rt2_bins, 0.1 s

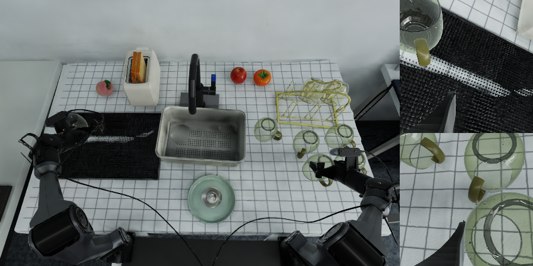R 275 -419 119, 59 18 -79, 9 -98 -16, 85. L 362 430 175, 59 -5 -81, 33 -89 30, 100. Camera 9 -1 937, 42 3 -91, 3 -100 -2

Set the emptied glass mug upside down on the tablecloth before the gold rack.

0 128 127 125 125 127 130 141 129 134 127 132 127 128 0
